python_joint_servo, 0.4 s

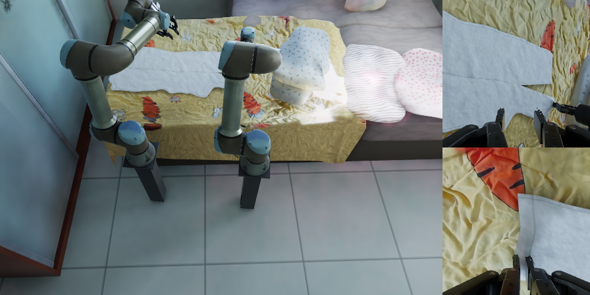R joints 85 -69 108 -129 -91 -4, 564 -221 614, -1 -1 -100, 0 100 -1, 9. L joints 78 -82 94 -116 -119 -208, 585 179 866, 11 -51 -85, 19 -83 53, 40. Camera -801 -195 2011, 52 4 -85, 9 -100 0
right.servo_j([1.479, -1.209, 1.882, -2.250, -1.592, -0.077])
right.gripper.move(0.009)
left.servo_j([1.362, -1.429, 1.633, -2.029, -2.072, -3.631])
left.gripper.move(0.040)

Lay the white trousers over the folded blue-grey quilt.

right.servo_j([1.495, -1.330, 1.759, -2.015, -1.665, -0.062])
right.gripper.move(0.000)
